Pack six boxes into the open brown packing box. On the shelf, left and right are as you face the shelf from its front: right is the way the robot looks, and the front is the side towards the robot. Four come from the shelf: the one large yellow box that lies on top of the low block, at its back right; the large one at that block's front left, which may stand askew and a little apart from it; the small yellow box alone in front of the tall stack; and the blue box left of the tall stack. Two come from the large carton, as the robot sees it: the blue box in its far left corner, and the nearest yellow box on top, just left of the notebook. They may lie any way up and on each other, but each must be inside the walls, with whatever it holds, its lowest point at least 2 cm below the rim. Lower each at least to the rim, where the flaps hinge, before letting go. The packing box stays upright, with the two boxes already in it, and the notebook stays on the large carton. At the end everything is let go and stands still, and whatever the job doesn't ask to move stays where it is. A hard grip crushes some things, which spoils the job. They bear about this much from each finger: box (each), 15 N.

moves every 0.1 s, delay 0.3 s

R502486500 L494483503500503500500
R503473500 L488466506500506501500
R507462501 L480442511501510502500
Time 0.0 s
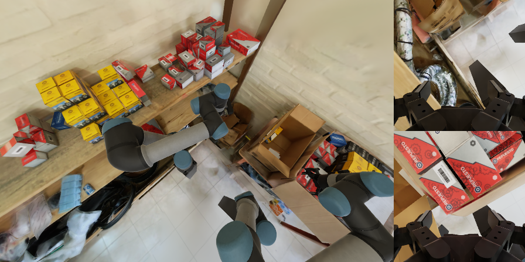C567 R654680252505600501514500401085 L535687351501600500515500401085

R510464502 L476432513501511502500
R516469504501494498500 L472424515501513502500
R519475505502488495500 L471424515500513502500
R523481507504483492500 L465426515501514503500
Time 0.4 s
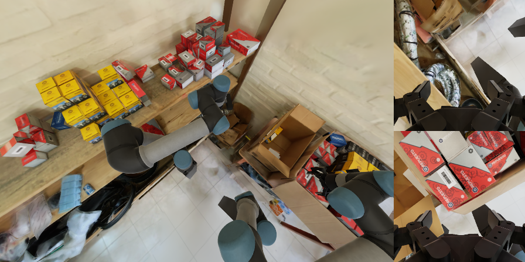C567 R656669252506600501514500401085 L529670354499600501505501400085

R526482508504482491500 L460428514501514503500
R529483509504481491500 L450435512501515503500
R530483509504481492500 L444440511500514503500
R531484509504481492500 L434449508501515503500
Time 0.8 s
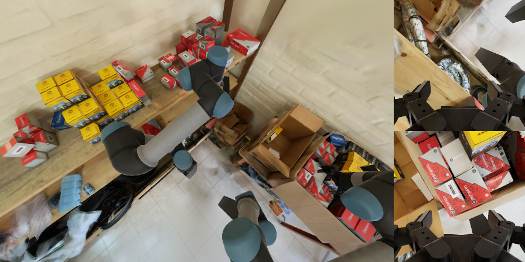C567 R663662254512599505528502404085 L519645359497600502490502401085

R531484509504481492500 L429455507501515503500
R530484509504481491500 L423465504501516503500
R529484509504481491500 L421470503500515503500
R519490506503488494500 L419477502500514503500
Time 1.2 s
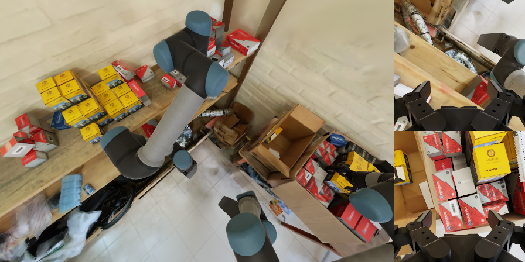C567 R673655258520597514551502414085 L498624362495600505471503404085

R509496503501495498500 L418480502500514503500
L417483503501514503500
L416484505501515503500
L416487509501514503500
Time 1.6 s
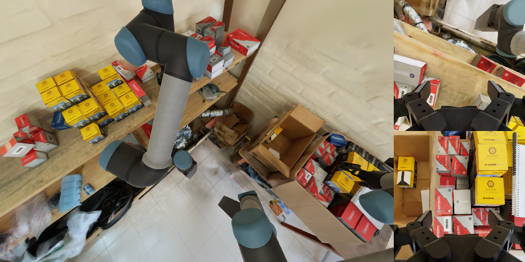C567 R682650260526594523567500425085 L466612364492599507452503412085

L417488512500514503500
L418492518500513502500
L419495523500512502500
L421501530500512502500
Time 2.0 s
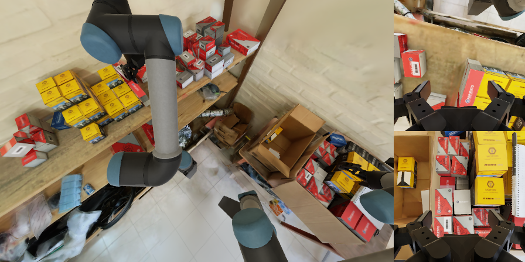C567 R682650260526594523566500425085 L440607366491599510438502421085

L423504533500513502500
L431507533500510501500
L438508529500507500500
L448510525
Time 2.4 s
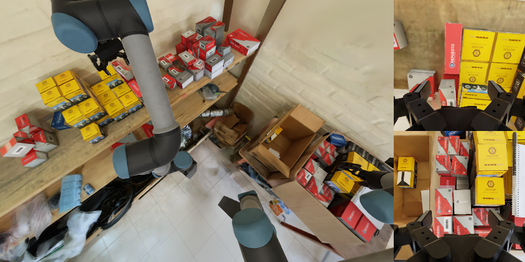C567 R682650260526594523566500425085 L408605376489599512425500434085

L452511523
L471508514
L487505506
L499502500
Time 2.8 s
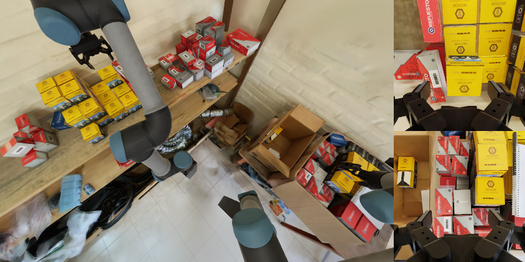C567 R682650260526594523566500425085 L390607385490599513421500438085

L499502500
hold
L500502499
hold
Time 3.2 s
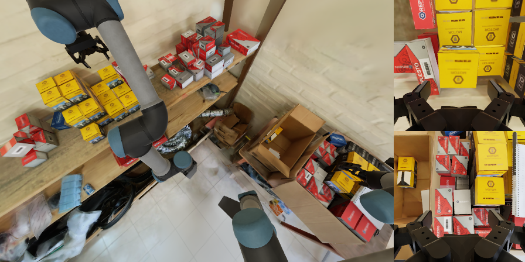C567 R682650260526594523566500425085 L384609388490599513421500438085

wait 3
L500509501
L500517502
L500524502
L501523501
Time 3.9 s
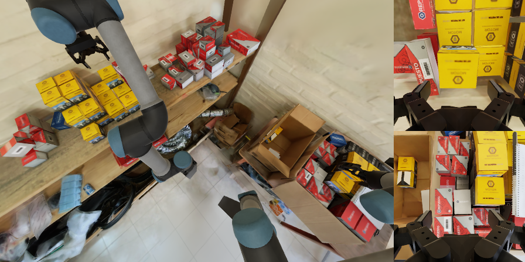C567 R682650260526594523566500425085 L384609388490599513421500438085

L501521501
L501518501
L501515501
L501515501
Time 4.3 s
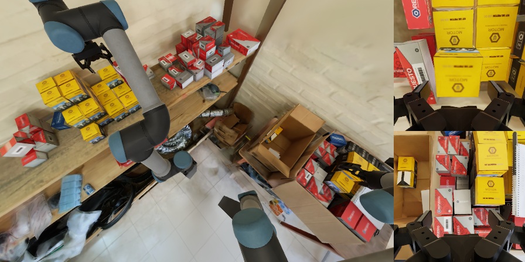C567 R682650260526594523566500425085 L384618388490599513421500438085

L501515501
L501515501
L501513500
L501512500
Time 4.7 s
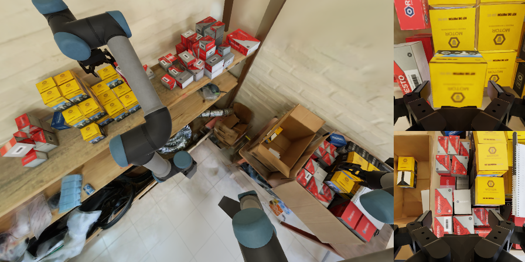C567 R682650260526594523566500425085 L384624388490599513421500438085

L501507501
L501503501
hold
hold
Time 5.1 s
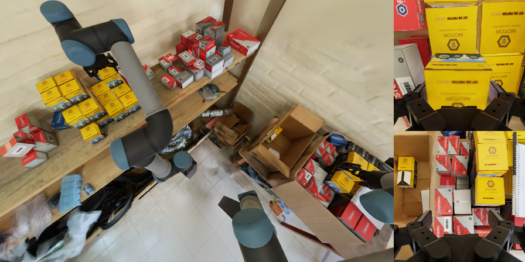C567 R682650260526594523566500425085 L384629388490599513421500438085

hold
hold
L501499501500500501494
L500499501500500501494
L500500500500500500494
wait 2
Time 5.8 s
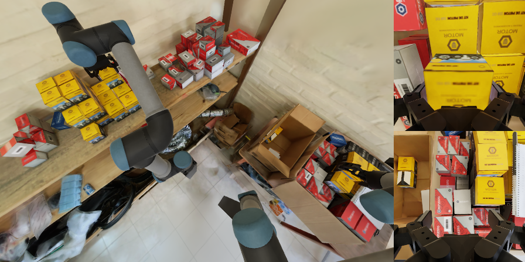C567 R682650260526594523566500425085 L384629388489599513421500438080

hold
hold
hold
hold
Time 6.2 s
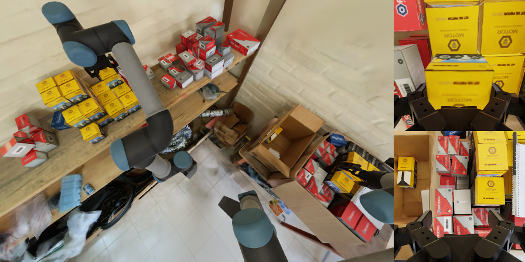C567 R682650260526594523566500425085 L384629388490599513421500438079

hold
L501489498
L503477494
L508468487
L513468482
L520467477
L524466474
L536472473501503501500
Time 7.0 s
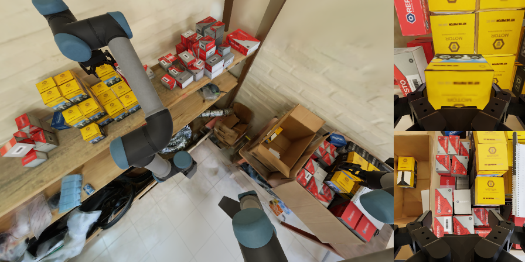C567 R682650260526594523566500425085 L387620384490599513421500438079

L545479474501506501500
L559489476501509501500
L565494477501509500500
L573500479501510500500
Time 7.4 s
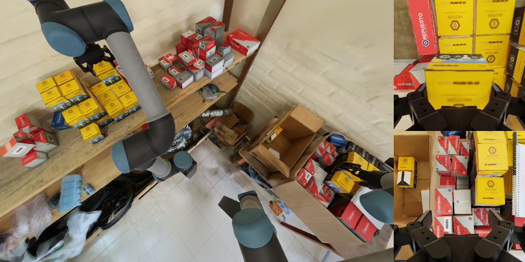C567 R682650260526594523566500425085 L398610375490599513419500441079

L576502480501510500500
L577507484500510500500
L576508486500510500500
L565508490500509500500
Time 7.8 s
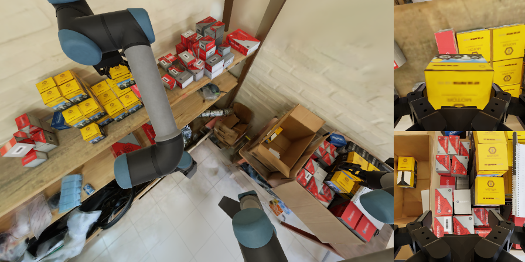C567 R682650260526594523566500425085 L419610369492599515414500449079

L555508492501508500500
L531505496501505500500
L514502497
hold
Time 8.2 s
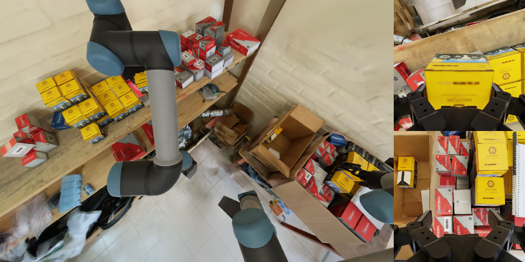C567 R682650260526594523566500425085 L447613365494599515408500461079

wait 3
L518503499500503500500
L536507498500506500500
L562512497500511500500
L572515496500512500500
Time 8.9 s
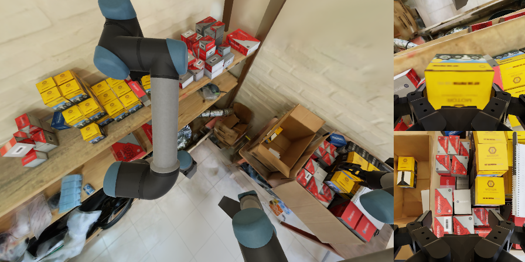C567 R682650260526594523566500425085 L451613364494599516407500463079

L581517497500513500500
L581517497500513500500
L581517496500513500500
L581518495500512500500
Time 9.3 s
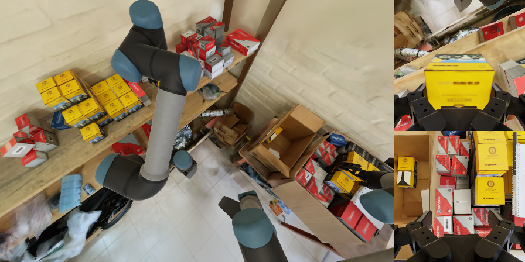C567 R682650260526594523566500425085 L472618363496598517403500475079

L581518494501512500500
L582518493501512500500
L582517491500513500500
L583517489500512500500
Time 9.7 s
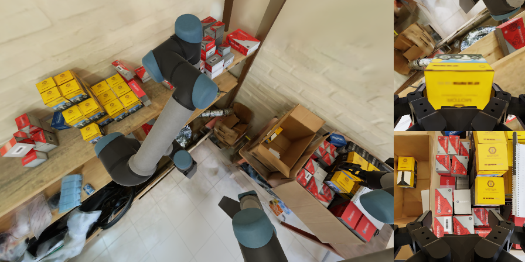C567 R682650260526594523566500425085 L505625361499598518400501492079

L582517487500512500500
L582518485500512501500
L581518484500513501500
L582518482500513501500
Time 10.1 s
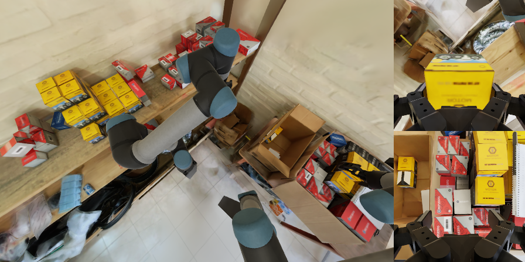C567 R682650260526594523566500425085 L530630358502598518400501506079

L581516480500512500500
L581516478500512500500
L580515477500512500500
L580515476500513500500
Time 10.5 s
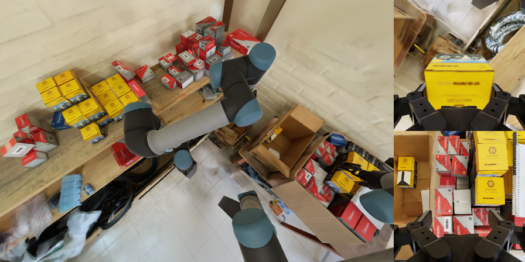C567 R682650260526594523566500425085 L563637351504598518403500523079

L580515475500512500500
L580515474500512500500
L580516474500512500500
L580515475500513500500
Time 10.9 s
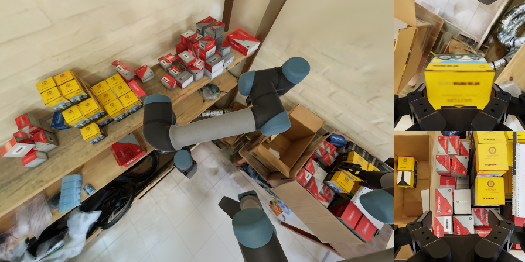C567 R682650260526594523566500425085 L588641344507598517407500536079

L580516475500513500500
L581517475500513500500
L580521477500513500500
L579523479500514500500
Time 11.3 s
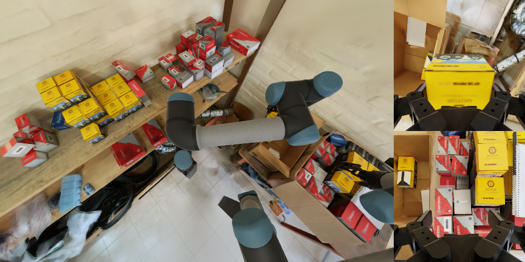C567 R682650260526594523566500425085 L616647335509598516413500550079

L578530483500514500500
L577534486500514500500
L573542492500511500500
L569547496500508500500
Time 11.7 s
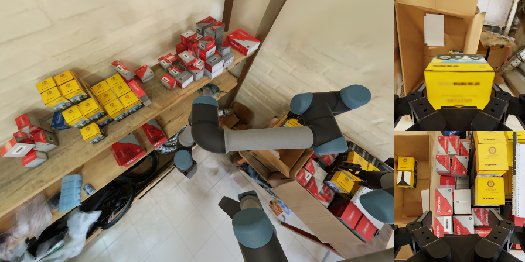C567 R682650260526594523566500425085 L644654327512598515423500564079

L561556505500504501500
L555562512
L545568521
L538572524499500501500
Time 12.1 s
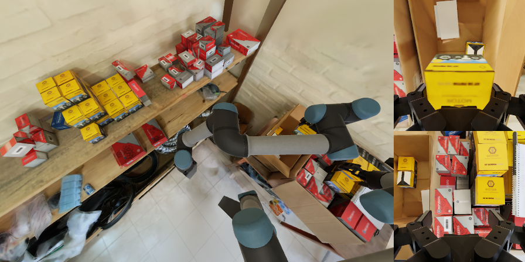C567 R682650260526594523566500425085 L673671325514598513432500573079

L531576526
L528577525
L522580521499500501500
L518582518
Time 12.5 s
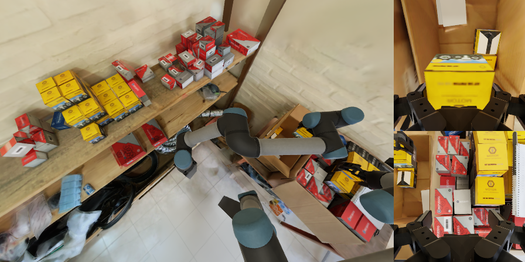C567 R682650260526594523566500425085 L686692332513598513432500573079

L511579511498500502500
L507574508
L502562503498499502500
L500553502
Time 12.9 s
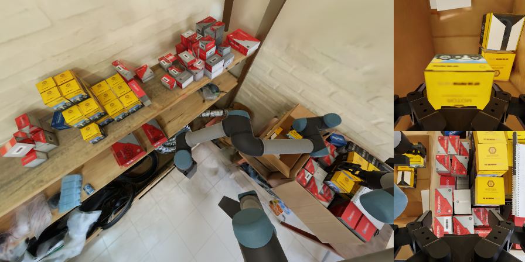C567 R682650260526594523566500425085 L694719339512599512432500574079

L499540501
L499535501
L499529501
L499528501
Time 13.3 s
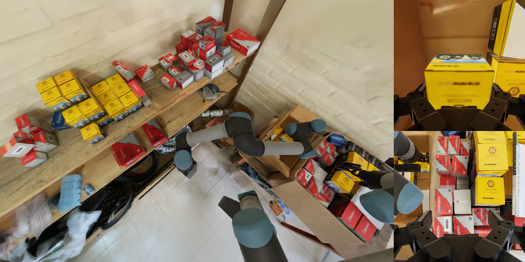C567 R682650260526594523566500425085 L695740340511599510432500573079

L499518501
L499510501
L499504501
L499504501
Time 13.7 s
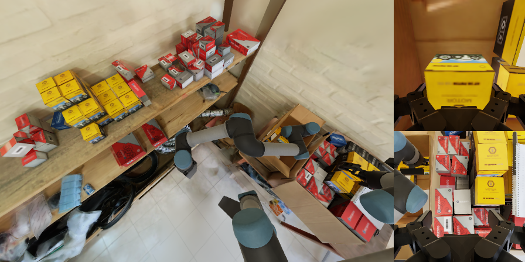C567 R682650260526594523566500425085 L695749340511599510432500573079

L499504501
L499503501
L499502501
hold
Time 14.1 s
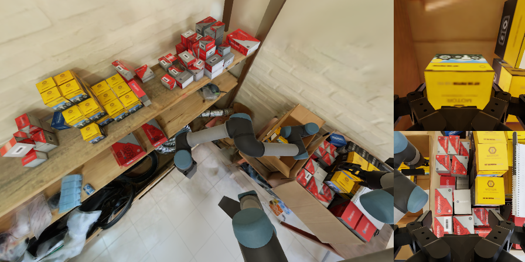C567 R682650260526594523566500425085 L695750340511599510432500573079

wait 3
L500500500500500500506
L500500500500500500506
L500500500500500500506
hold
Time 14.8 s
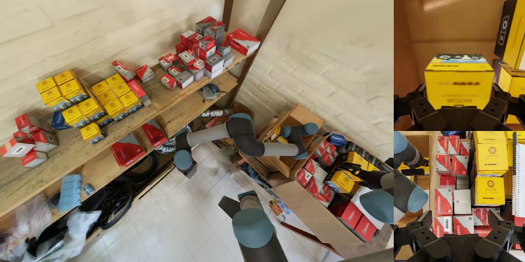C567 R682650260526594523566500425085 L695750340510599510432500573079

hold
hold
hold
hold
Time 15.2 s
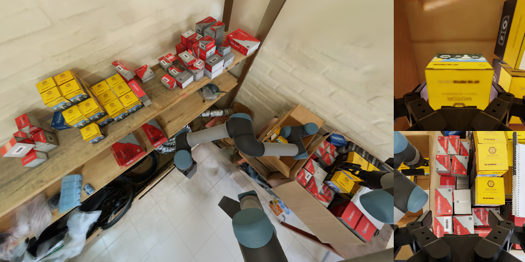C567 R682650260526594523566500425085 L695750340511599510432500573085

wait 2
L500485500
L500470500
L501451500
L501443500501501499500
L499432497
L496427495502500498500
L494431492
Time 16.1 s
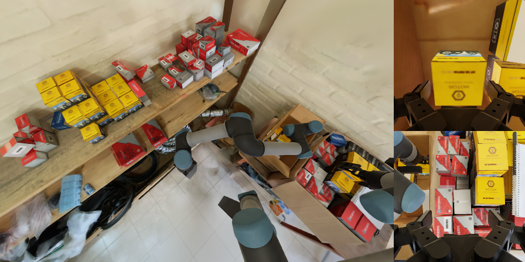C567 R682650260526594523566500425085 L695738340510599510432499573085

L493440492
L496463493
L499479496
L501492497
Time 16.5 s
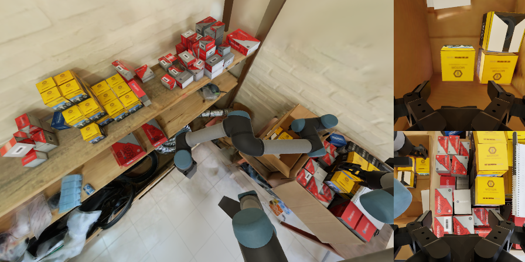C567 R682650260526594523566500425085 L693719339510599511432499573085

L501493498
L501493498
L501493498
L500495498
L500497499
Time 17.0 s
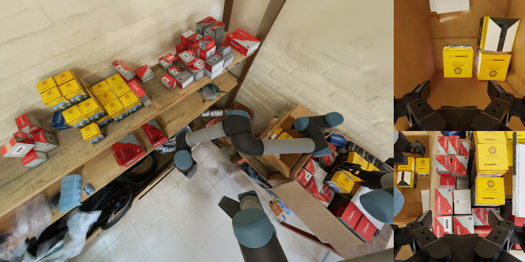C567 R682650260526594523566500425085 L692713338511599511432499573085

hold
hold
hold
hold
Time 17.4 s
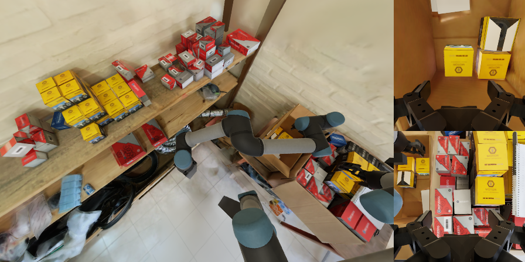C567 R682650260526594523566500425085 L692712337511599512432499573085

L495484495500500499500
L489467490
L480445481
L475436477501500499500
L466430474
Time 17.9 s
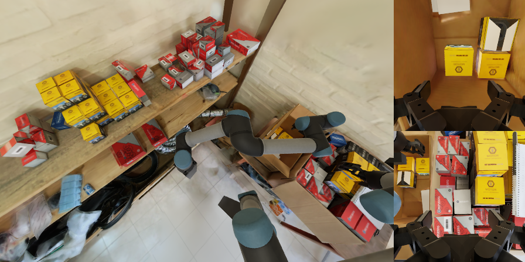C567 R682650260526594523566500425085 L691709337512599512432500573085

L461432476
L451438482
L445443487
L435451496
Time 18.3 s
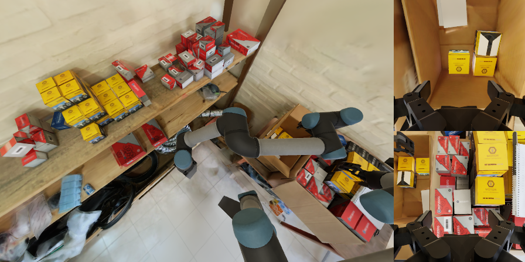C567 R682650260526594523566500425085 L682686329513598512432500573085

L432456501500500501500
L427464509500501502500
L425467513500501503500
L423474519500500503500
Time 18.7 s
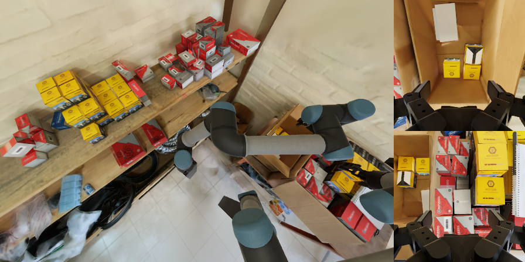C567 R682650260526594523566500425085 L662666325513598512432500573085

L423477521500500503500
L422481524500500503500
L421482524499500503500
L421483525499500503500
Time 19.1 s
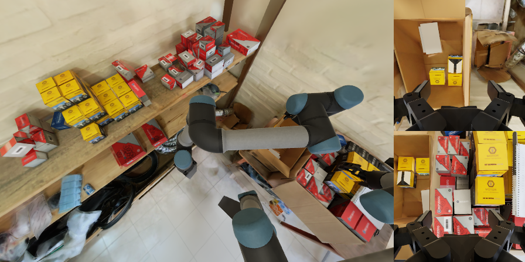C567 R682650260526594523566500425085 L631653330510599513432498573085

L422483525
L422484525500500503500
L422484525
L422484525500500503500
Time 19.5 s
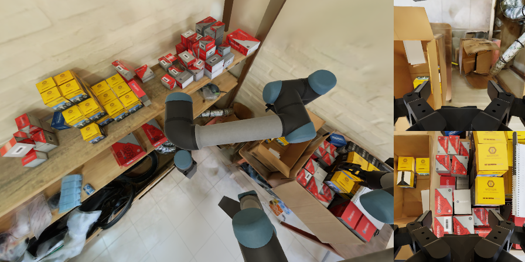C567 R682650260526594523566500425085 L603646339507599512433496574085

L422484525499500503500
L421484523499500503500
L421485521499500503500
L420485518
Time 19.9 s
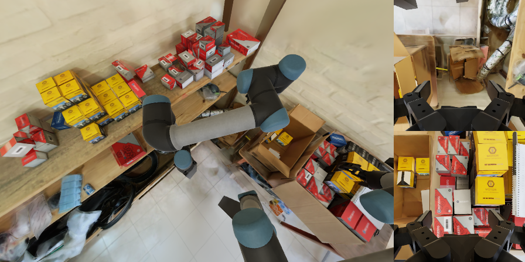C567 R682650260526594523566500425085 L575640348504599512433494574085

L420485516500500503500
L419486513499500503500
L419487512499500504500
L418487509
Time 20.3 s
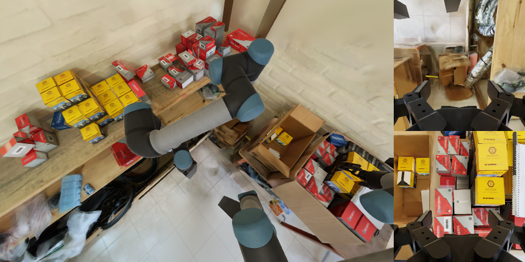C567 R682650260526594523566500425085 L550635354502599512433492574085

L419486507500500503500
L418487503
L418487501500500503500
L418488498
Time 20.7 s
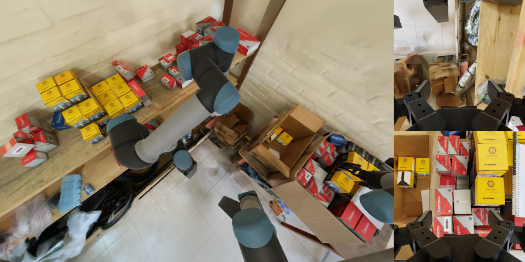C567 R682650260526594523566500425085 L521630358498599511434490574085

L418488497499500503500
L418490494
L417490493499500503500
L418491491500500503500
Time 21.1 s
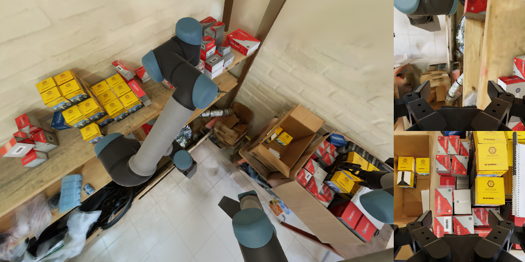C567 R682650260526594523566500425085 L491625358495599511434488574085

L418492491500500503500
L419494489499500503500
L418496489
L419499487499500502500
